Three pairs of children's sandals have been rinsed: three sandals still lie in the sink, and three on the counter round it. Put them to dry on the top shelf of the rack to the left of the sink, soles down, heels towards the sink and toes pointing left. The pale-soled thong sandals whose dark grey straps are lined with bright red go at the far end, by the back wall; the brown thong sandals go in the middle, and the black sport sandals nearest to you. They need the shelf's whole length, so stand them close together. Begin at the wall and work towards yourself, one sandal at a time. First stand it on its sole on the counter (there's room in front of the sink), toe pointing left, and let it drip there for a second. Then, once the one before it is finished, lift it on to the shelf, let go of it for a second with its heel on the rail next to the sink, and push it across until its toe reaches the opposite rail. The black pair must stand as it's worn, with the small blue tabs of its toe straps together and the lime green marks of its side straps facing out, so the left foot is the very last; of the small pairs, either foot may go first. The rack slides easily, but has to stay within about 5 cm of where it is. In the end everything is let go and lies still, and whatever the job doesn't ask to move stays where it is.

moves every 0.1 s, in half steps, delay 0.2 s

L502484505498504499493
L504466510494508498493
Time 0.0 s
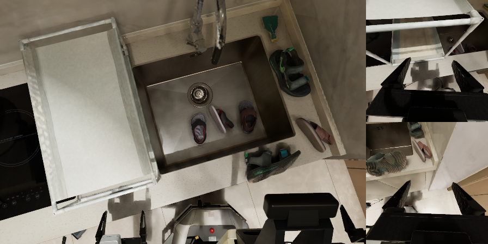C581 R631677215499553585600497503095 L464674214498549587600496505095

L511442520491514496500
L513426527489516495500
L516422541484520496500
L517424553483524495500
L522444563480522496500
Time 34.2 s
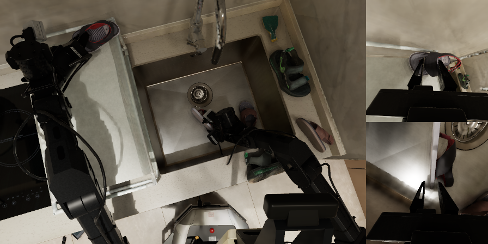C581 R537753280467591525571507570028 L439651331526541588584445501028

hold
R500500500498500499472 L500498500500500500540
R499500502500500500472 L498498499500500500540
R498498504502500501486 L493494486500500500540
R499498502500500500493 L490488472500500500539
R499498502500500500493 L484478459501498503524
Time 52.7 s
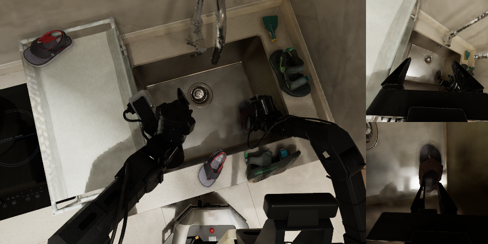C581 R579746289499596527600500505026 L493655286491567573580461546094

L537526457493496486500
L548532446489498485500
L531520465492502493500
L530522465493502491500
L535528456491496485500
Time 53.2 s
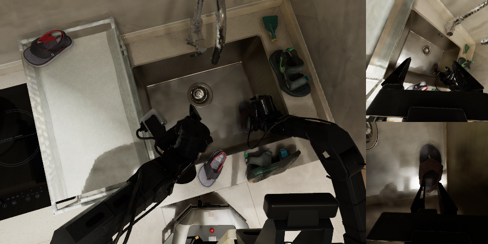C581 R579746289499596527600500505026 L501661277497573568574456551094

L542536444488498487500
L530522465494502493500
L528526464492502493500
L532530453490496487500
L539536442488496487500
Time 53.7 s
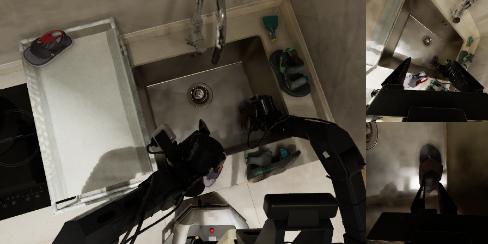C581 R579746289499596527600500505026 L509667267502577563568452556094

L526524463492500493500
L526526463492502493500
L530530452490496487500
L536538439488496487500
L535540436486498486500
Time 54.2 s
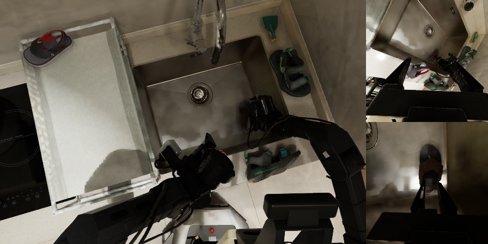C581 R579746289499596527600500505026 L515674257508581558559450563094

L533540436486498486500
L527536440487496488500
L519524460490500492500
L514520467492500493500
L511518468493496491500
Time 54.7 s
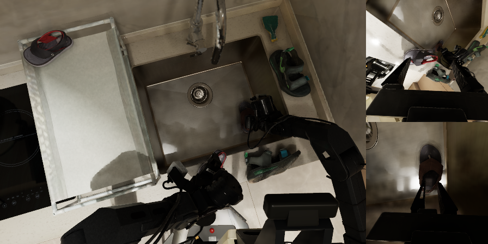C581 R579746289499596527600500505026 L522683243515586549549450571094

L512518466492500493500
L510514471493500495500
L509510478495500496500
L508508481497500497500
L506508485497500497500
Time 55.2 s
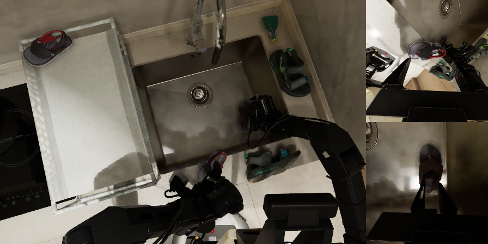C581 R579746289499596527600500505026 L524687236519587545544452576094

L506508485497500497500
L506508485497498497500
L507506483495500496500
L505504489
L502500494
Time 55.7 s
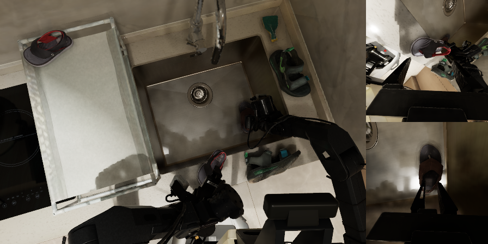C581 R579746289499596527600500505026 L525689233521588543541453578094

hold
hold
L501498498500500500460
L501498498500500500460
L506510502501502498475
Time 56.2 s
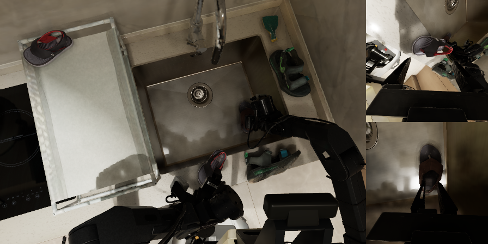C581 R579746289499596527600500505026 L525689232522588542541453578086

L508520507501502498494
L504534510
L504538512
L503538510499502502500
L502526505
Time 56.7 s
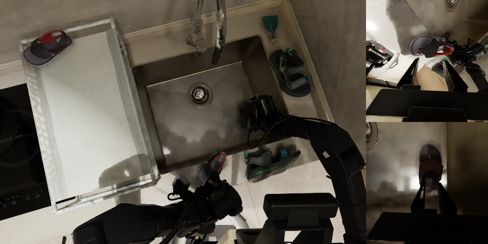C581 R579746289499596527600500505026 L527692234524588542541452578055

L498522506
L501518507
L501518507
L502518505
L500518504
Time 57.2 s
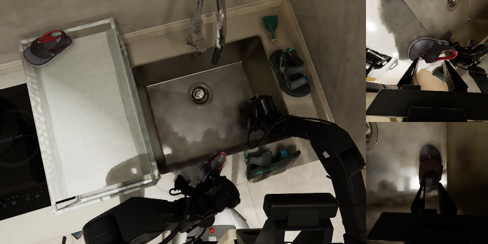C581 R579746289499596527600500505026 L528697236525588542541452577055

L500518504
L500514504
L499510502
L497506501
L497504501
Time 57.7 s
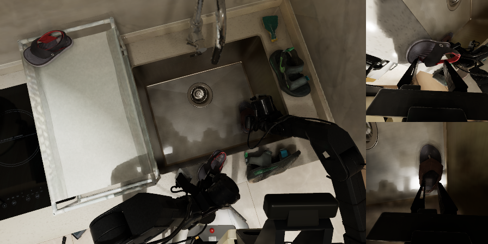C581 R579746289499596527600500505026 L529700237524588541541452577055

hold
hold
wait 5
L500498500500500500460
L500498500500500500460
L500498500500500500461
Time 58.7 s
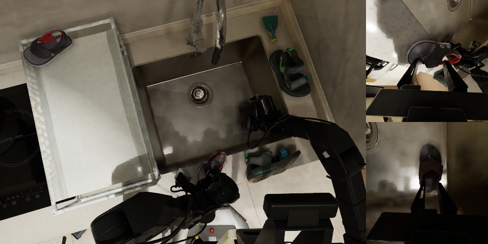C581 R579746289499596527600500505026 L529701237524588541542452577047

L500498500500500500466
L500498500500500500466
L500498500501500498466
L501480498
L501464498
L504450502501504498490
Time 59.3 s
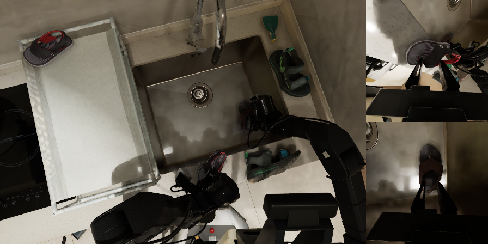C581 R579746289499596527600500505026 L529701237524588541542452577035

L508440507503506497490
L504446506503518497490
L503456503503528497490
L501468503503530499490
L500474504504532500490
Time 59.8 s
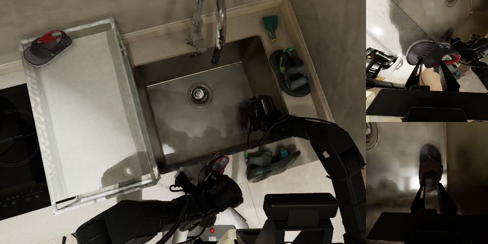C581 R579746289499596527600500505026 L528692235526589537553455572035

L498482504504532500490
L497488503504532500490
L497492501504532500490
L496496500504532500490
L496500500504534500490
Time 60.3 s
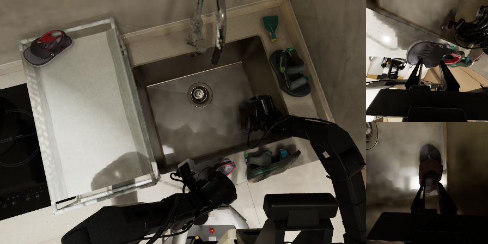C581 R579746289499596527600500505026 L528689234535589529574455550035

L494506500504534500490
L494514500504528502490
L494518500504524502490
L498526499503518499490
L499532502503508499490
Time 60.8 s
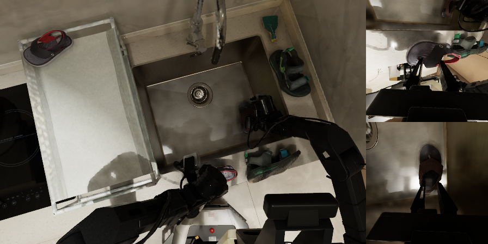C581 R579746289499596527600500505026 L527690233542589520586455523035

L498530499502504501490
L500524500
L501520503
L501518503
L502518501
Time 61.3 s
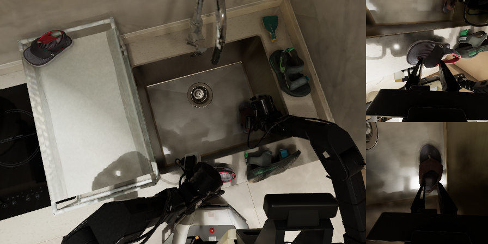C581 R579746289499596527600500505026 L527696232543588518587454516035

L502516501
L501516503
L501512503
L501506503
hold
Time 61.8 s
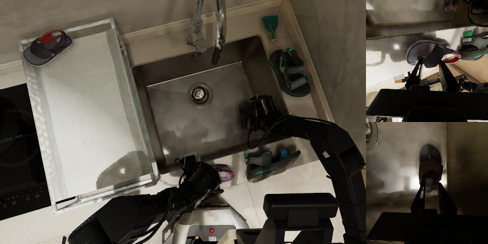C581 R579746289499596527600500505026 L527700232543588518587454516035

hold
hold
L501502503500500500520
L500502500500500500520
L500500500500500500516
hold
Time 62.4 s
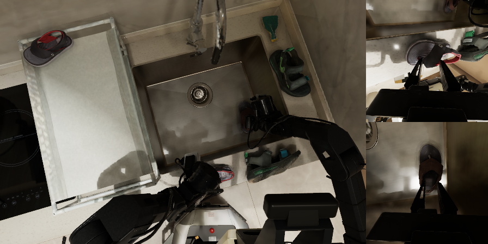C581 R579746289499596527600500505026 L527700233543588518587454516044

L491482496
L483466493502500501500
L486464498511494500500
L492470503517490501500
L500488500521488502500
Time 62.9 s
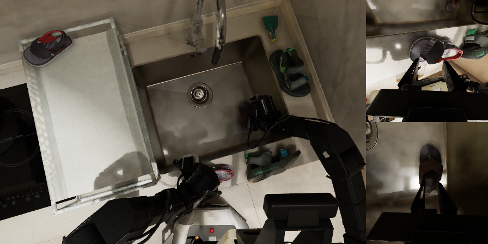C581 R579746289499596527600500505026 L525698232541589519588456515053

L506500500526484504500
L510506497526482504500
L510512491526482504500
L505510487526480504500
L501510481523480503500
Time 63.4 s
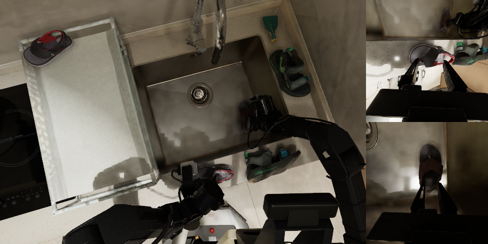C581 R579746289499596527600500505026 L525695235533583545587454519053

L501510483513492501500
L503510486
L500504494
hold
hold
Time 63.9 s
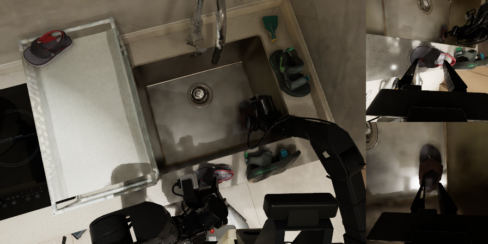C581 R579746289499596527600500505026 L525697233526576559585453523053

R500500500500500500540
R500500500500500500540
R500500500500500500540 L500500500
R500500500500500500535 L500502500503500499500
R500500500500500500522 L501504498505500498500
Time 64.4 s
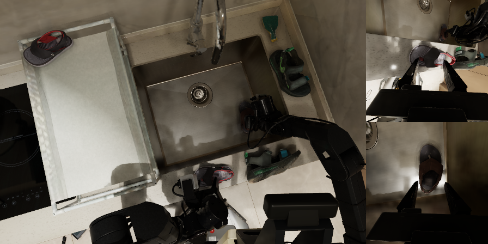C581 R579746289499596527600500505066 L525697233527576559585453523053

R500500500500500500508 L500508496507500499500
R500514504502502501500 L501508498506500500500
R498528510 L501510498506500500500
R499540513502504501500 L502510501
R501544509 L500512500
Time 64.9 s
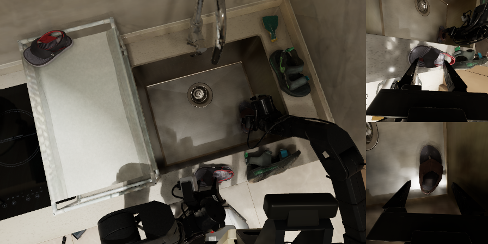C581 R579746290499596528600500504094 L525697233528572563584450520053

R500538506 L500510504
R500528506 L500506504
R500522506 L500506506
R500518506 L501506507
R500518504 L503508510
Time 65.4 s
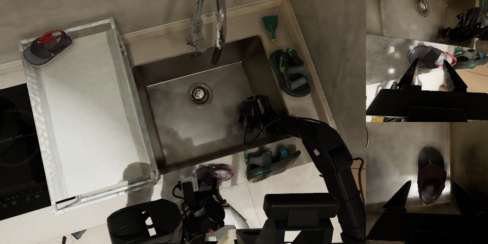C581 R579754292499596529600500502094 L525699233528572564584450519053

R501518503 L503508510
R501520503 L503508510
R501518503 L503506510
R502512501 L501504507
R503506499 L500502504
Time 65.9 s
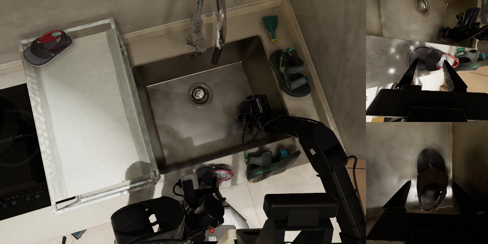C581 R579758293499596529600500502094 L526700234528572563585450519053

hold
hold
hold
hold
hold
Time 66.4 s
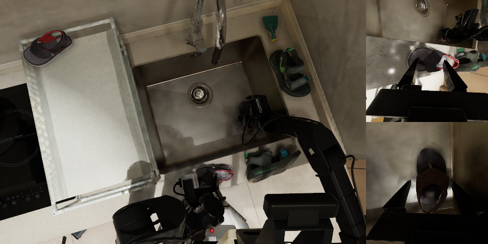C581 R579759293499596529600500502094 L526701234528572564584450520053

hold
R500502500500500500460 L500500500503500499460
R500500500500500500460 L500500500502500501460
R500500500500500500460 L499502497499500502462
R500498500500500500460 L499502497497502501467
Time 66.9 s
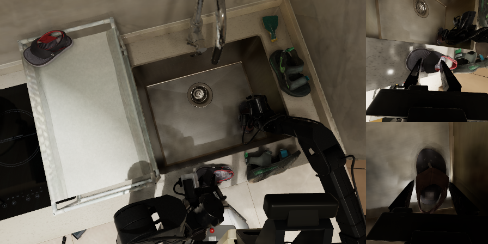C581 R579759293499596529600500502075 L526700235529571565584449519036

R499498502500500500460 L499500497499502502467
R499498502500500500460 L496500498499500502467
R499474502 L499490497
R500452500 L498478499
R486426498502492501490 L498460504
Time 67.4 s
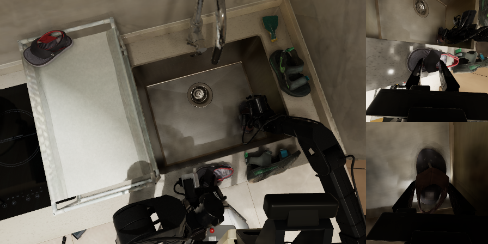C581 R579759293499596528600500502071 L526700235528571564584450519034

R470410499502482501490 L501444509
R449404488500470500490 L495424534504496491490
R442406483500464500490 L484414556505496489490
R441412480500462500490 L468406578507492488490
R444418479502462501490 L459404589508490490490
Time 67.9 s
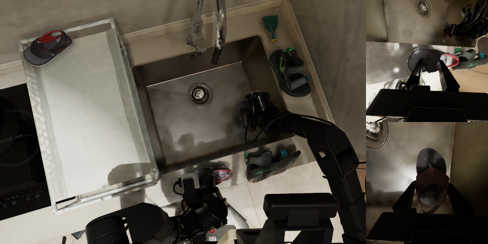C581 R574743291496596526599500517071 L524693235526575561587455518034

R443420481504462502490 L452404595508490490490
R444420479504460502490 L448406595508492490490
R444424479504460502490 L442410593510490491490
R444424477504462502490 L439412592511490494490
R446426474503462503490 L438414589510492496490
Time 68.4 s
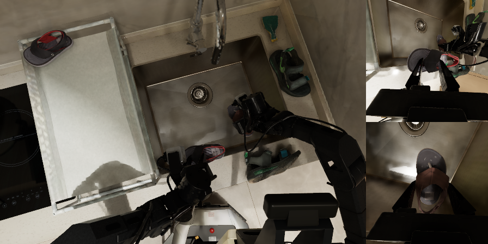C581 R562725285488597523586498551071 L514676254527573563586452518034

R445428471503462503490 L436416588510492496490
R454438475503468503490 L442426578510492496490
R460448477505472504490 L447438567510492497490
R464454477503474503490 L452444560507494499490
R466456471501474503490 L450448558507494499490
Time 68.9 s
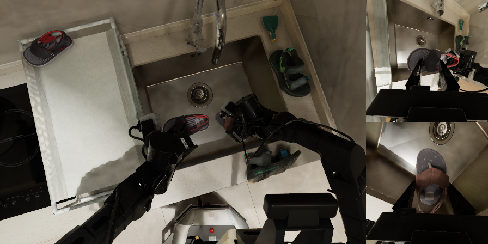C581 R551711279481596520566498575071 L501660272527570566584450519034

R465458470503474503490 L450450559509494499490
R465460469503474503490 L449456557508494501490
R467462465501474503490 L447460556507496503490
R468464463501474503490 L443464554507496503490
R468466461501472503490 L440466556506494502490
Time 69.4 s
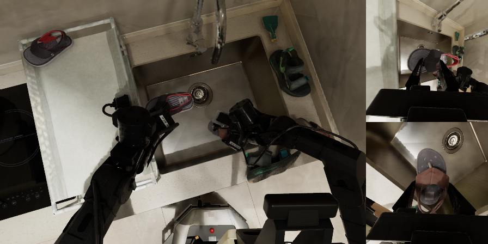C581 R544703272476596516547497588071 L489651284525568569584449519034

R469472455499472502490 L438470552506494502490
R470474453499474502490 L435474553507496503490
R470478451499474502490 L434480551506494502490
R472480452499474502490 L432484550506494502490
R476484449499472502490 L432488550506496502490
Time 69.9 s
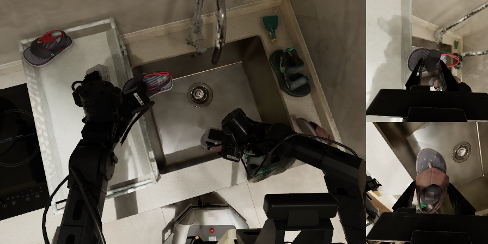C581 R537698262473596509525498597071 L475644295523566571584450520034

R474486446498472499490 L429490547505496504490
R476490443498472499490 L427496546507498505490
R473492444499472502490 L428500544507498503490
R478496443498474499490 L429504542506496502490
R477502439498470499490 L431512541506498502490
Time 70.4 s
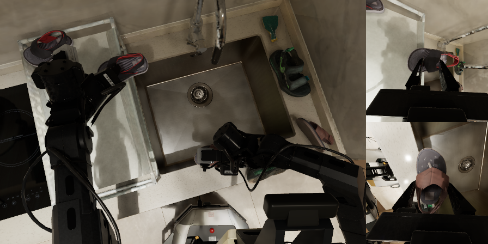C581 R532695250471596502501498600071 L460642305521564574584450519034

R476506436498470499490 L435516536506500502490
R484508450498478499490 L453516526
R487518462498484499490 L472520516
R490524472498488499490 L487518510
R489524474498490499490 L493514508
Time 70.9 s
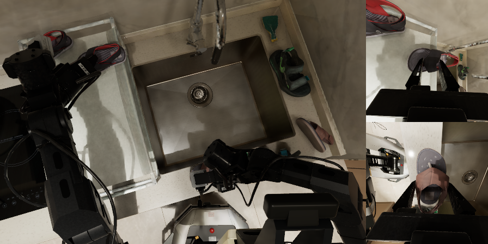C581 R528696238472596495480499598071 L446647312520563575584450520034

R492522482499494502490 L496512505
R496520488 L499508502
R500518494 L502504501
R499514497 L504502502
R500514500 L503498503506502500490
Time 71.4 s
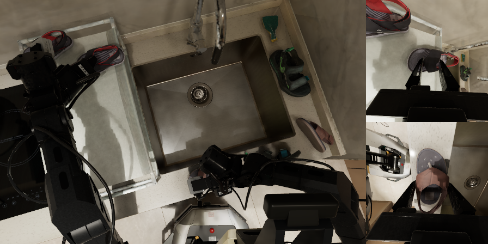C581 R526702235472596493474500597071 L444652313520563575584450520034

R501516498 L504498502
R501516498 L504502502
R501510498
R502504496 L504496502
L504496502
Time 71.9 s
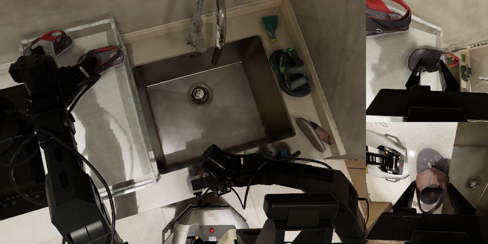C581 R526704235472596493475499597071 L444653313520561577585450518034

L504496502
L503496503
L504496502
L504496502
L504498502
hold
